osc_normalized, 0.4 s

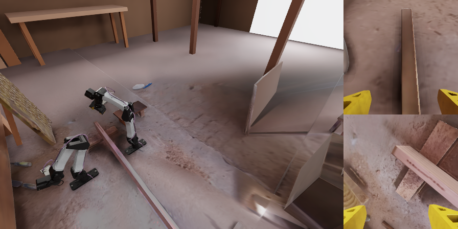R 282 -90 343, 50 10 -86, -74 -46 -48, 63. L 137 400 60, 79 18 -58, 19 -98 -4, 67. Camera -929 185 1176, 57 -53 -63, -68 -73 0

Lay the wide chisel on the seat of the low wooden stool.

[0.000, 0.000, 0.000, 0.000, 0.000, 0.000, -0.36, 0.061, 0.316, 0.025, -0.041, 0.048, 0.389, -0.44]
